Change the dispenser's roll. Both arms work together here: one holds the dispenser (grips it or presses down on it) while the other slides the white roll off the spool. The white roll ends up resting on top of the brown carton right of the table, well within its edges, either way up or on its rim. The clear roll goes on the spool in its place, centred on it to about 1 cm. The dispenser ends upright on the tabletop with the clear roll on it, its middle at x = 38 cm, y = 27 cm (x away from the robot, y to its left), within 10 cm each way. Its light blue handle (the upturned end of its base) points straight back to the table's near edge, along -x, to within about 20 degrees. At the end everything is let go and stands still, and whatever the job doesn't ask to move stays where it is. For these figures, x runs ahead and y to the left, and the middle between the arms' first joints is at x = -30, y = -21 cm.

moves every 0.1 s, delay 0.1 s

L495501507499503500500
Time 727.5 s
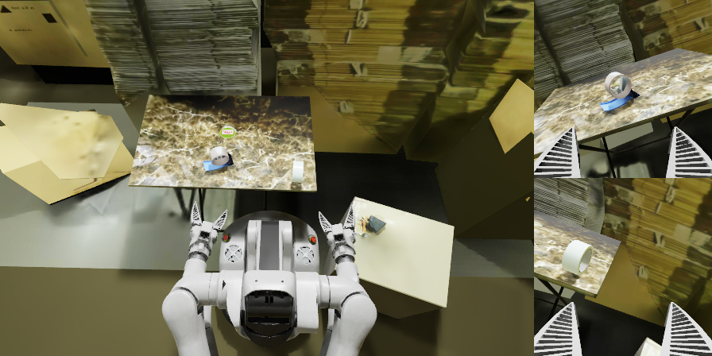C561 R569798377503536593594467509118e526762222 L439799381504535594595528485119e448763217

L491502514497507499500
L489498522497509498500e458544531
L489495525498509498500e450542536
L489496527498511499491
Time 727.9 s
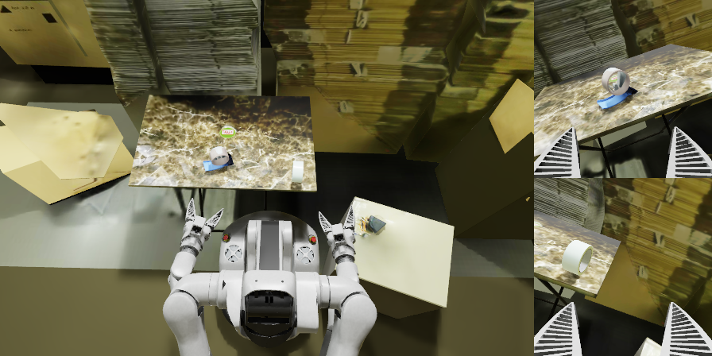C561 R569798377503536593594467509118e526762222 L434801386513540591593526475119e439774226

L488498527497511498491
L484498532496513498500
L481498535496514498500
L481497535497513498495
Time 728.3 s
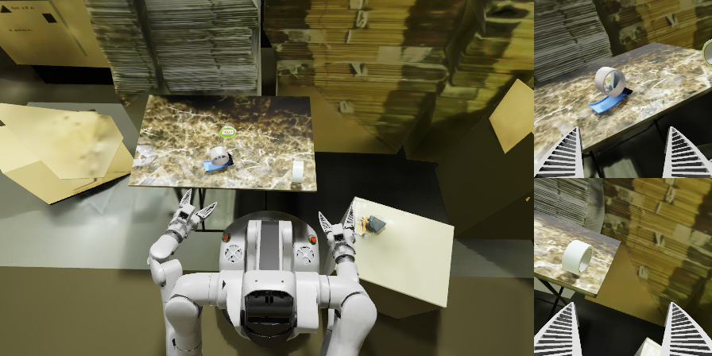C561 R569798377503536593594467509118e526762222 L428802396529545584588521458109e420786245

L482497531496512498495
L483498527496511499500e445481540
L483498526497510500500e448473533
L482500523497510501495
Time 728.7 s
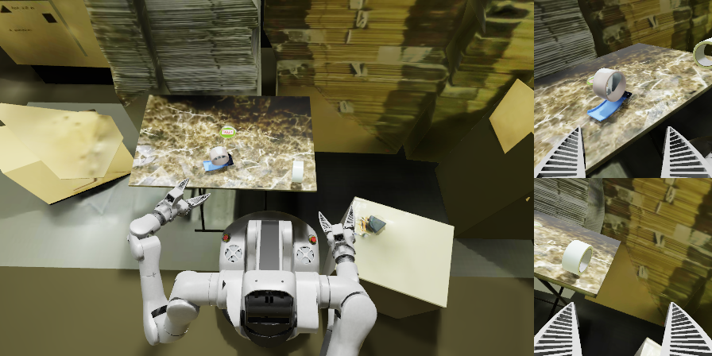C561 R569798377503536593594467509118e526762222 L422802407544548575581515443104e400784264

L484499522497510500495
L487498519498509499500e469473528
L489497517498507499500e471469523
L487500516498507501500
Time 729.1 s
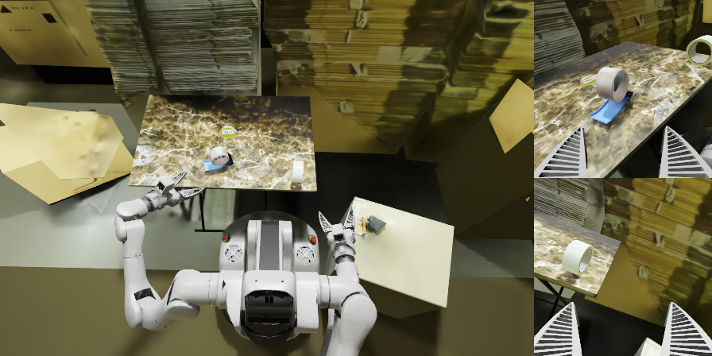C561 R569798377503536593594467509118e526762222 L417803414554551567573511432099e387775276

L488498516498507501500
L489496516498506500500
L489495516498506499500e481467526
L491495514499506499495e482465522
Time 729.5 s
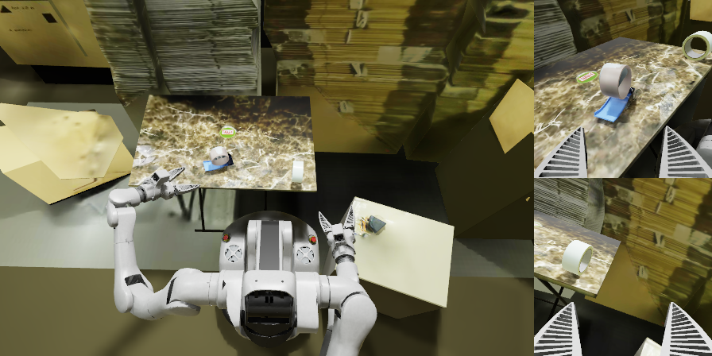C561 R569798377503536593594467509118e526762222 L414804420561553559566508425099e380766286

L487498512499505501495
L492497509500504501500
L495494508500503500500e493479513
L497496507e492476512
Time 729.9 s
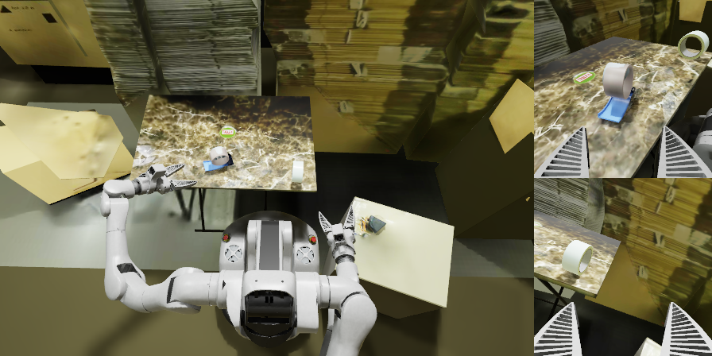C561 R569798377503536593594467509118e526762222 L411805423565554554561506421094e376757294

L493498506500502501500
L495498506499503500500
L496496507500503499500e497482517
L495494508500503500500e497479516
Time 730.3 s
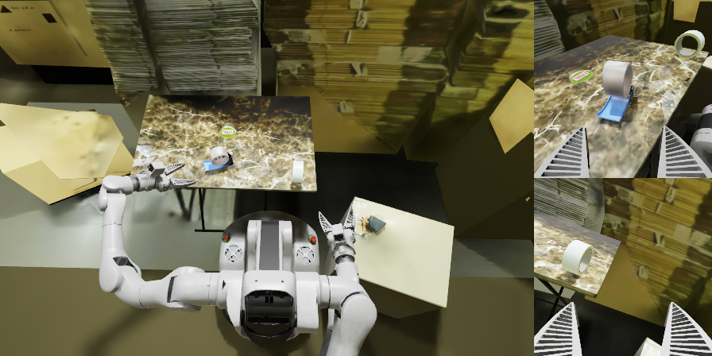C561 R569798377503536593594467509118e526762222 L411806425567555550558503419094e374751299

L493495507500503501500
L495492508501503500500
L496495508500503500500
L496497508500503500500e501486518
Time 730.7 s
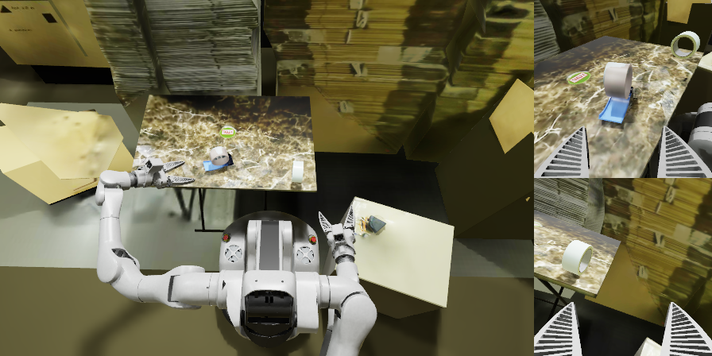C561 R569798377503536593594467509118e526762222 L409805427569555546554502416094e374746306

L496495509e500484518
L491491510501502500500
L494494508
L497494511501502500500
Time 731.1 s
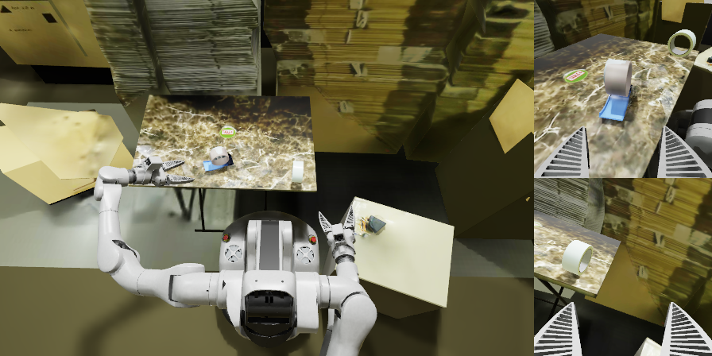C561 R569798377503536593594467509118e526762222 L408806429571556543551500414094e375742313

L499499510500503500500e503482523
L498495516
L497491522503500500500
L503499519
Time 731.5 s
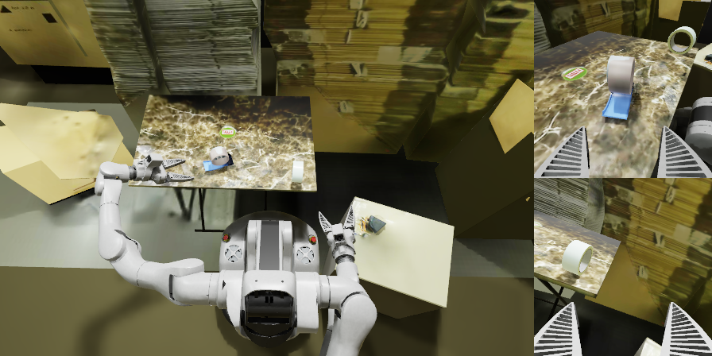C561 R569798377503536593594467509118e526762222 L408809432572557539549499413094e377738321

L504499519
L510502516
L516506514e507499514
L511506507e505498510
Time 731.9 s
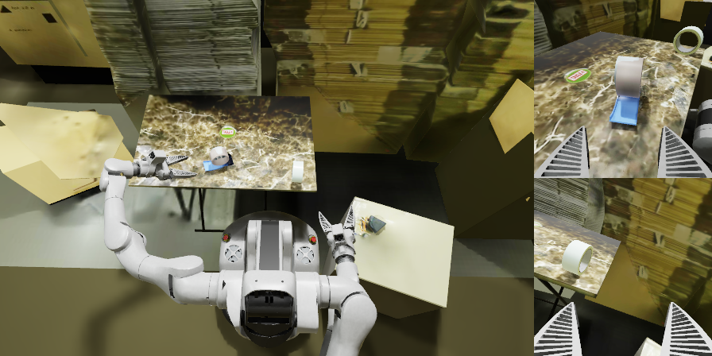C561 R569798377503536593594467509118e526762222 L411813437573556539548499413094e380738328

L502494506
L499495503
L500497501
L500498501
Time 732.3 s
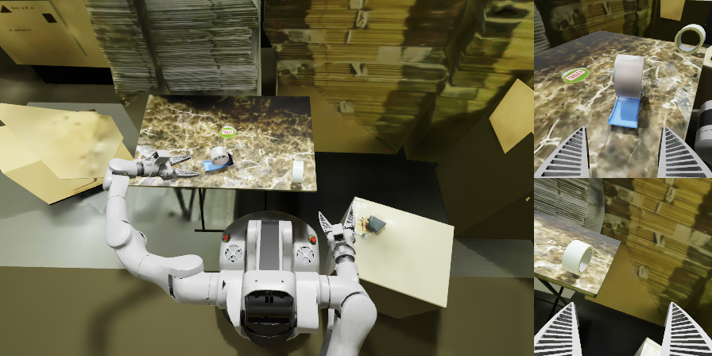C561 R569798377503536593594467509118e526762222 L413813439573556540548499412094e381737330

hold
hold
R499498503501500501500e502502501
R495494511503501504500e506508503
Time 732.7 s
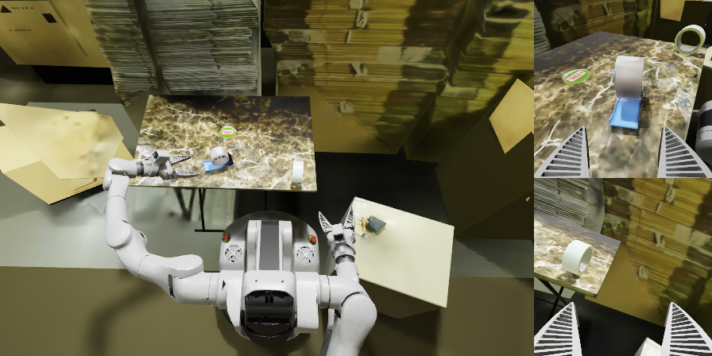C561 R569798377503536593594467509118e527762222 L413813439573556540548500412094e381737330

R491490521506503508500e512517506
R484488530508504512500e518524509
R478489535508503514500e524531514
R472493537507502515500e528536519
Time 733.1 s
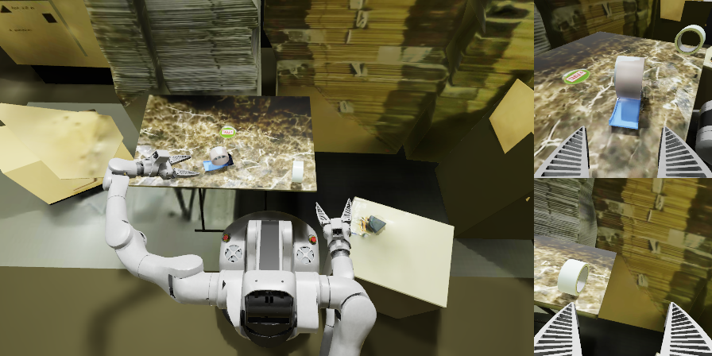C561 R565795386504528596598479502118e532769225 L413813439573556540548500412094e381737330

R466498537505501514500e531538525
R461505535501499512500e533538530
R459511532498498509500e534537535
R459516527497497505500e534533537
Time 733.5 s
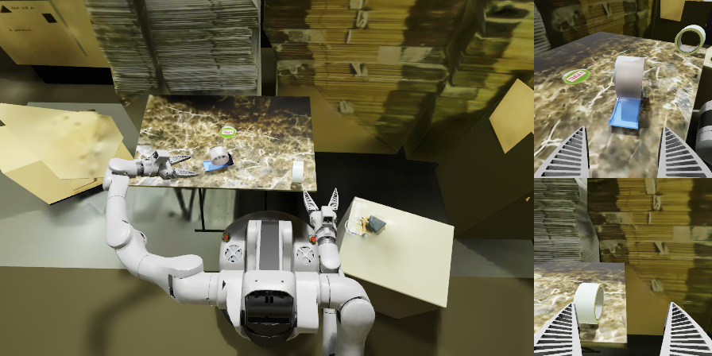C561 R551796400500524597600500500118e544782234 L413813439573556540548500412094e381737330

R463519521495496501500e533527536
R469521516494496498500e530523535
R477518512495497496500e525517530
R484515508497498496500e519511523
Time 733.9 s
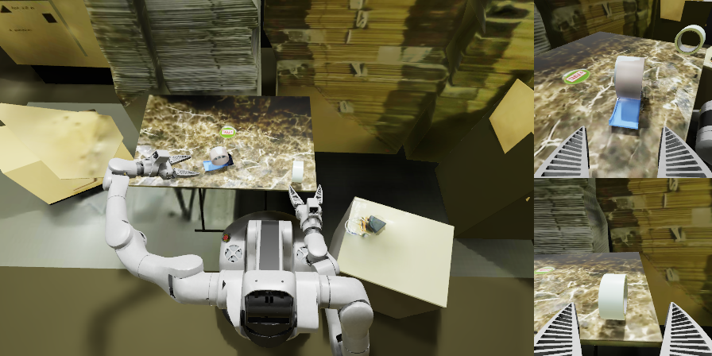C561 R537804407496531595600503503118e555793246 L413813439573556540548500412094e381737330

R492508505498498497500e512506514
R497504502e505503507
hold
hold
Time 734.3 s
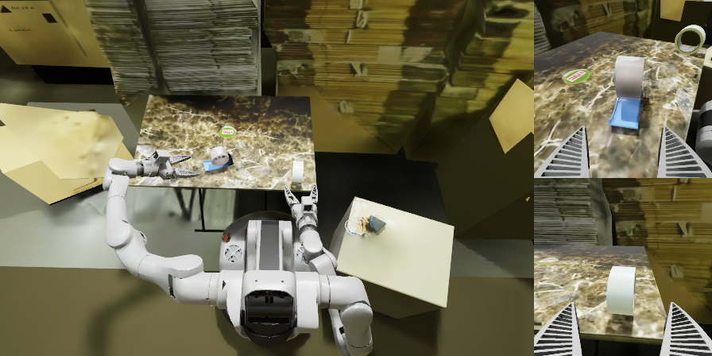C561 R534807408495534594600500506118e560795252 L413813439573556540548500412094e381737330

hold
hold
R500504510500499500482 L507506504
R500507519500499500482 L514511508500499500500
R499509525501498500474 L518516510500498500491
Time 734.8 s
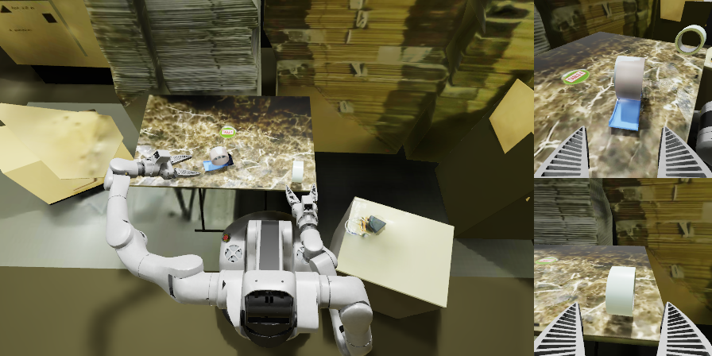C561 R534808411494534594600499506104e560796254 L414814440573555541549500413094e381738330

R498509527501498500484 L518520508499497500491
R498507526501499500486 L517520507499498500489
R498505524501500501495 L516519506499500500494
R498502519501500501493 L512515505499500500494
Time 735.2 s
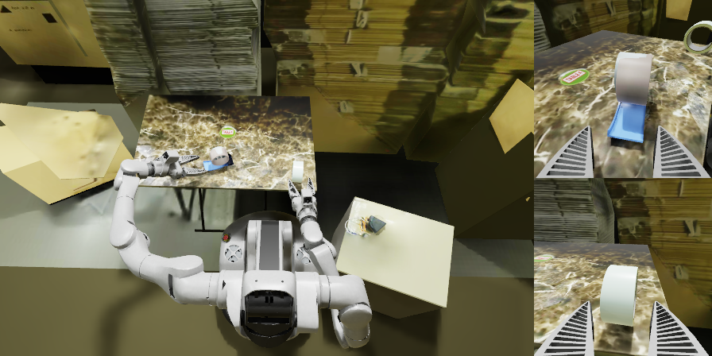C561 R534813420493534594600499508078e560799262 L421820444572555543551500414079e382741331

R497501515 L508511505
R498500509 L504507503
R498499505 L501505502
R497499502500500501461 L499502501500500501460e500495503
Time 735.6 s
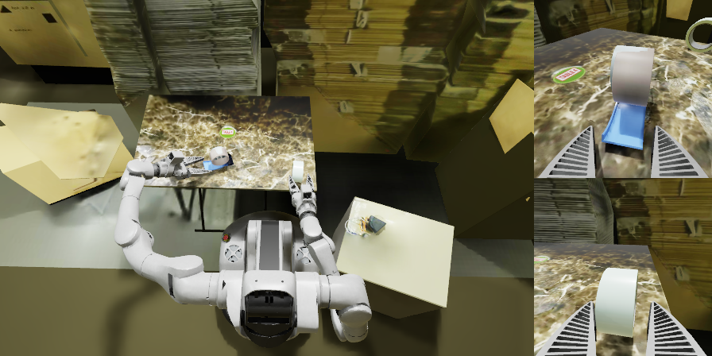C561 R534814425493534594600499508073e559800267 L425823446572555542551499414075e384742333

R497499501500500501461 L499502500500500501460e500494502
R498499500500500501480 L497495503501500501478
R498500500500500500483 L499496502501500500481
R498500500500500500483 L500502499500500501481
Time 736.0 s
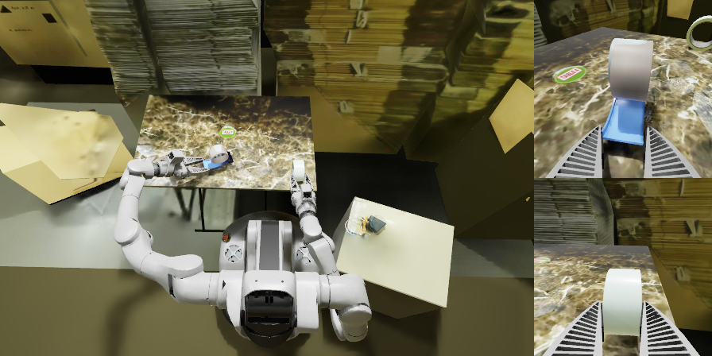C561 R534813425493534594600499508051e559800267 L424823446572555543551500414054e384741334

R499500500500500500483 L500503498499500501481
L499502499
hold
hold
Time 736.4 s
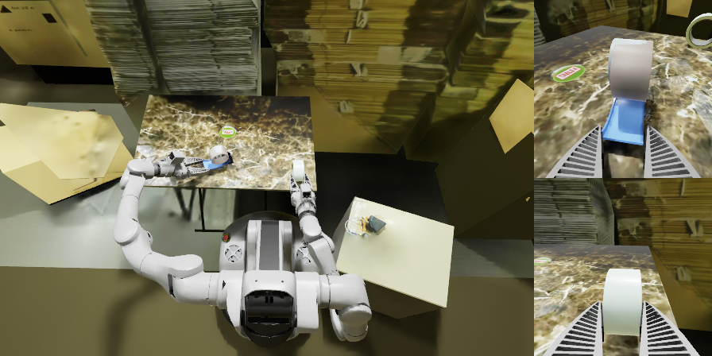C561 R533813425493534594600500508051e558800267 L424823446571556542551500414054e384741334

hold
hold
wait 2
R501498500499497500490
R501495500498494500490
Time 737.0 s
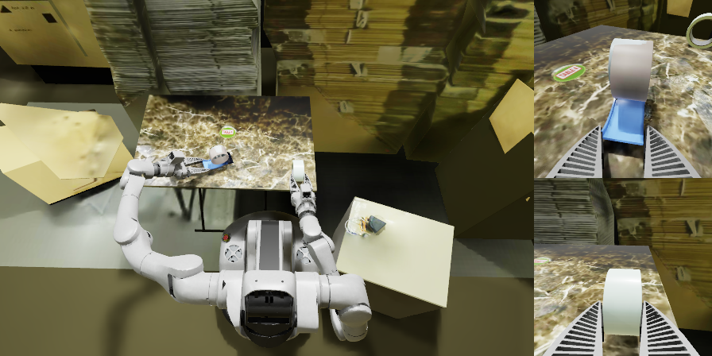C561 R534813425492534594600500509051e559800268 L424824446571556542551500414054e384741334

R502490500497489499490
R502486501497486499490
R504483502496483498490
R503481502495480498490
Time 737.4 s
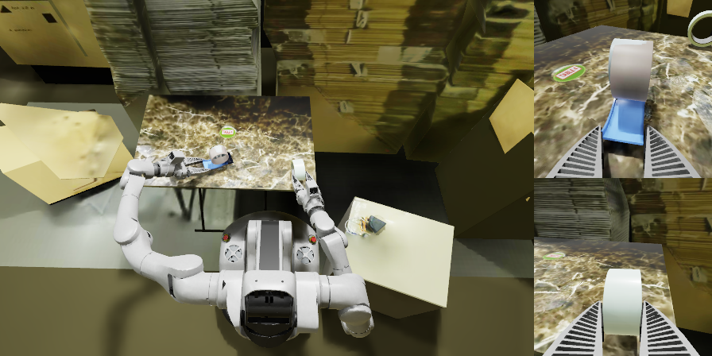C561 R535811426478539589597500524051e568800275 L424824446571556542551500414054e384741334

R504483504496479497490
R505488505496479496490
R507493505495479495490
R508493506495479495490
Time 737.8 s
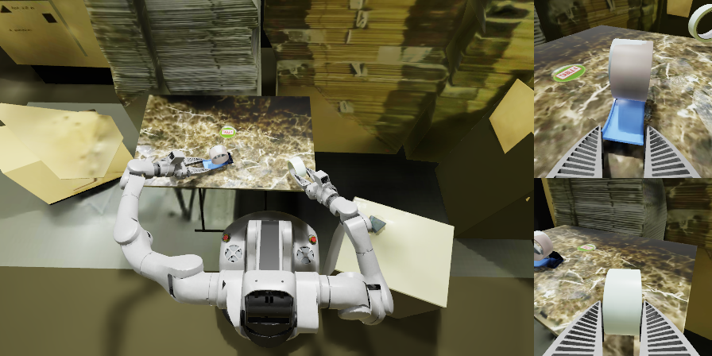C561 R535806426453546576585501552051e586795290 L424824446571556542551500414054e384741334

R508493507497479495490
R507492508498479495490
R508492509498479494490
R511490512498480494490
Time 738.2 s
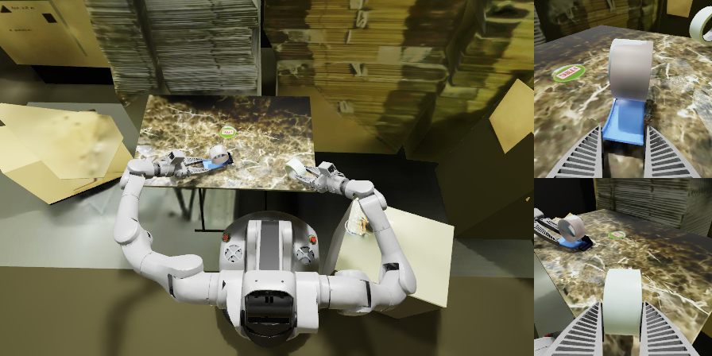C561 R536807426436554554565502576051e602782305 L424824446571556542551500414054e384741334

R510487513499480494490
R508485514501480494490
R506483514501481495490
R505482514501481495490
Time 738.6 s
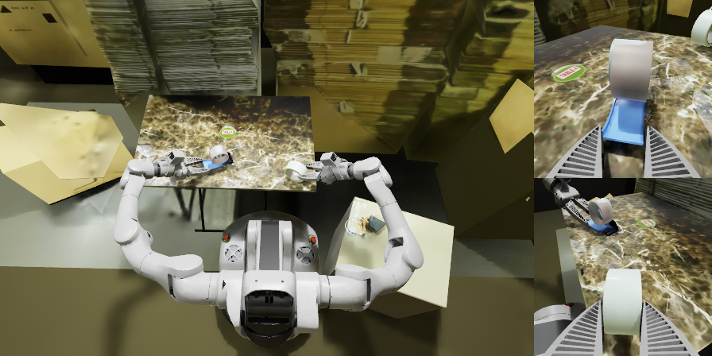C561 R538807428428562530540502592051e606770322 L424824446571556542551500414054e384741334

R501483512502484497490e492472538
R499484511502487498490e494474530
R502485509502491498490
R501487508503494499490
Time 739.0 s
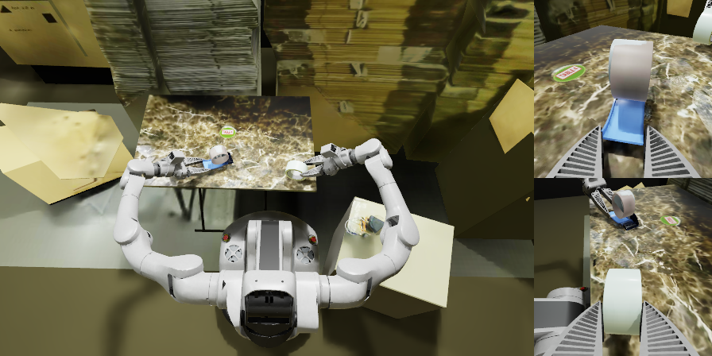C561 R539805431427567514520502598051e603761335 L424824446571556542551500414054e384741334

R499492504502495499490
R499493503501495499490
R501491504501495499490
R501490505501495500490
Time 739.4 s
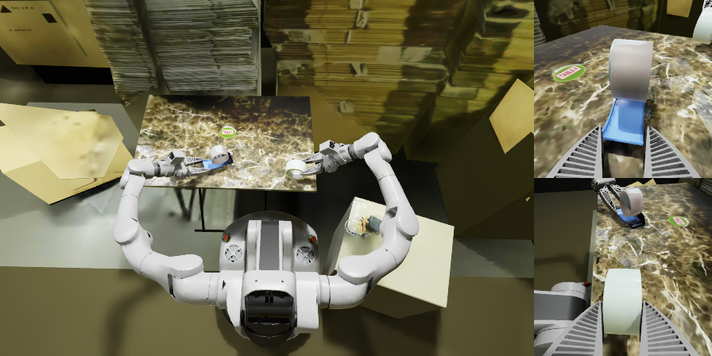C561 R539805432428569508513501599051e602755340 L424824446571556542551500414054e384741334

R501489505502495500490
R501489506502495500490
R499491504502495500490
R499489506503496499490
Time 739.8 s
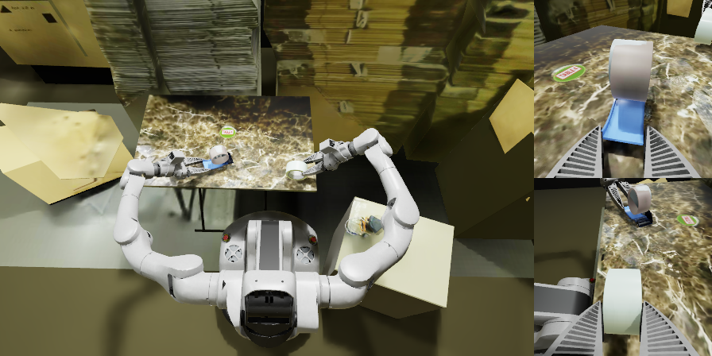C561 R540806432428570503506502600051e602747344 L424824446571556542551500414054e384741334

R498491504502496500490
R497494502501496500490
R498497505501497500490
R497502504e495493506
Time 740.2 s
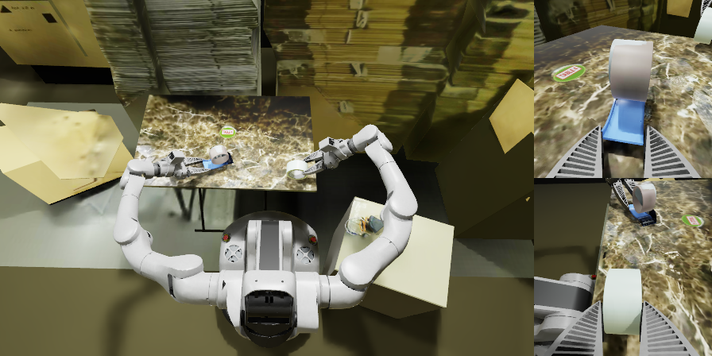C561 R540805433429571500501501600051e601742347 L424824446571556542551500414054e384741334

R497500503
R497496502
R498497501
R498498500
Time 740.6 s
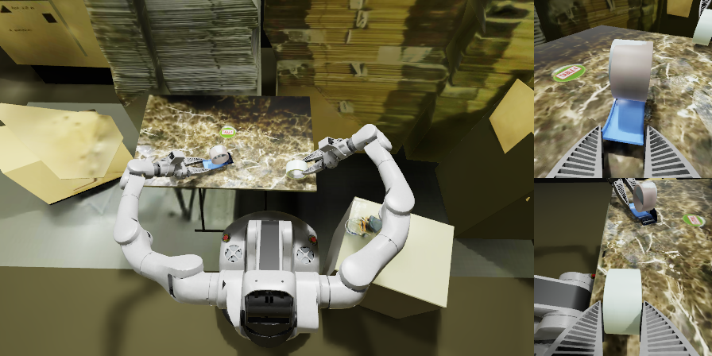C561 R540806433429571500500501600051e600741348 L424824446571556542551500414054e384741334

R498498500
R498498500
R498498500
R499499500
hold
R500504500
R500508500
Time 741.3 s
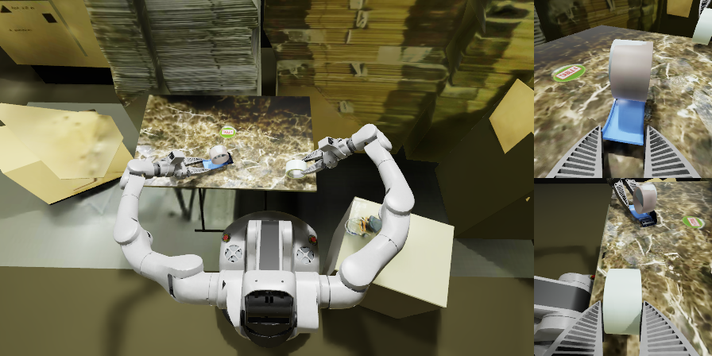C561 R539806434429570500500500600051e600741348 L424824446571556542551500414054e384741334

R500511499
R500511499
R500509499
R500507499
